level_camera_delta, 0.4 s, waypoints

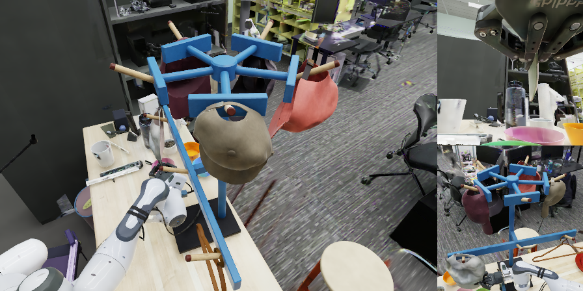R -269 871 865, -35 3 94, 94 0 35, 3. Camera 1039, 0 67 75, 100 0 0

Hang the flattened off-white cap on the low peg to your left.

R500500500500500500537
